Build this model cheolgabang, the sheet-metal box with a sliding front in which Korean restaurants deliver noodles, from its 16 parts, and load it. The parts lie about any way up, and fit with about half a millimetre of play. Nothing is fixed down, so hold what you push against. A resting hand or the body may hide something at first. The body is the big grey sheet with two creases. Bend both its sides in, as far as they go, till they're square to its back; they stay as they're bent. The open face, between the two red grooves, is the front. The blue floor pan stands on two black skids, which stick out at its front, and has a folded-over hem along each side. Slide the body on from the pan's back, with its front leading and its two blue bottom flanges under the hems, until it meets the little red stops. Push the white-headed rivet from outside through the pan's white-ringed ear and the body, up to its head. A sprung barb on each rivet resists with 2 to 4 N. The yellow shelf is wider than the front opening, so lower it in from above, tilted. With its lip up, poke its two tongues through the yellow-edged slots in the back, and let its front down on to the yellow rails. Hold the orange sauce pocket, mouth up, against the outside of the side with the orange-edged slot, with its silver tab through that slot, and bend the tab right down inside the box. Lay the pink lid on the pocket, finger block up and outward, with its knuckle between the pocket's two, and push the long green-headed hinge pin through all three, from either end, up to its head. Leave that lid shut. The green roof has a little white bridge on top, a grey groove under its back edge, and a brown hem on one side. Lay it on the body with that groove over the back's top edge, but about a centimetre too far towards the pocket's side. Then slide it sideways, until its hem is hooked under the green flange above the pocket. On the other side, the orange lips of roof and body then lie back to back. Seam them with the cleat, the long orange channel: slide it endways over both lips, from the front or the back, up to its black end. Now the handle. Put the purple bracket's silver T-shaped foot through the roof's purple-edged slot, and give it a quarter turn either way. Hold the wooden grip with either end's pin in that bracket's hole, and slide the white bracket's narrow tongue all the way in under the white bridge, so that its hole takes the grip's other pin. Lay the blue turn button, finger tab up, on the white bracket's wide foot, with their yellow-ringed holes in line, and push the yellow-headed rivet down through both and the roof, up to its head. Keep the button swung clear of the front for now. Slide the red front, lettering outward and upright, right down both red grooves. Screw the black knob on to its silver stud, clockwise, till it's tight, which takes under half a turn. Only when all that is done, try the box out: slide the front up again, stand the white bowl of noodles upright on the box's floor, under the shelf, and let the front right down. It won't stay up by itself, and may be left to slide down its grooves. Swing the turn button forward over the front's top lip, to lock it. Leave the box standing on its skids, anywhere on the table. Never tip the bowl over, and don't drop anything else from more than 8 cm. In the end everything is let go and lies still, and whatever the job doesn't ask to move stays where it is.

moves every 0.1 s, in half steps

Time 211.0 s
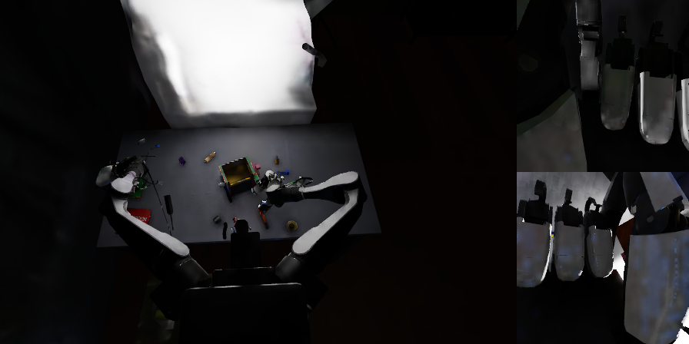C562 R496795389415546525453455424000 L347796395495586550400499492021

R522524483494500489500 L501512502500500500492
R522524483494502489500 L501508502500500500492
R522526483493502490500 L506512501500500500480
R521524481493500490500 L506512501500502500482
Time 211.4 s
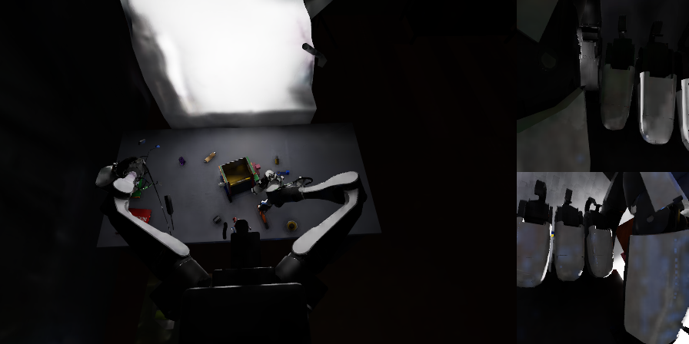C562 R496795389415546525453456424000 L346796395494586550400498491010

R521524481493500490500 L504510499499502498491
R522524483493502490500 L503506500
R522524483493502490500 L506506501
R522524483493500490500 L506506501
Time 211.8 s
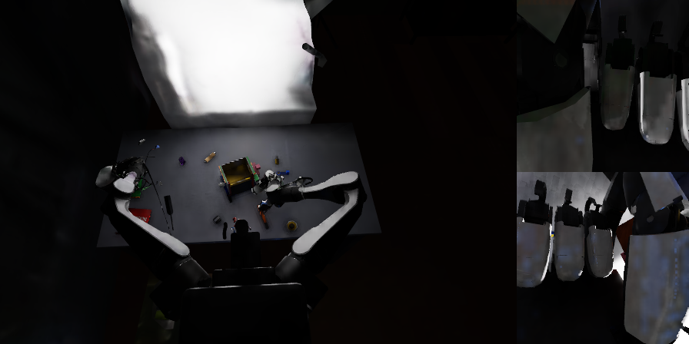C562 R496795389415546525453455424000 L345797395494586551400498491002

R521524481494500492500 L506506501
R522524483494502492500 L506504501
R522526483493502490500 L504504499
R522524483494500489500 L503504500
R522524483494500489500 L503504500
R521524481493500490500 L503504500
R521524481493500490500 L506478501
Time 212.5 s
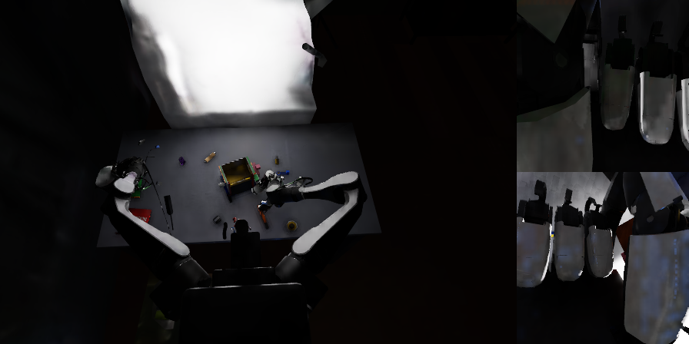C562 R496795389415546525453455424000 L346797395494586550400498492002

R522524483493500490500 L506454501
R522524483493500490500 L527444502502508499500
R522524483493500490500 L535442503501516502500
R522526483493502490500 L528446501500516503500
